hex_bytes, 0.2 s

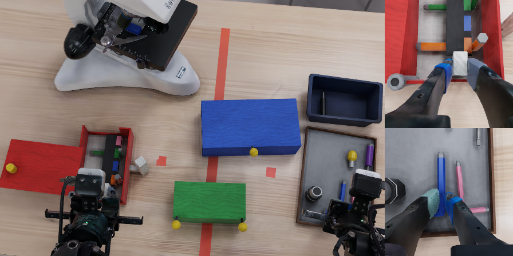R 282 873 170, 13 85 52, 97 0 -24, 9. L -163 856 194, 5 71 70, 100 0 -7, 14. Camera 890, 0 94 35, 100 0 0

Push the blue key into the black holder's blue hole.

8208077EA80F80F80AFFF7F18008037FD7F27FFF63
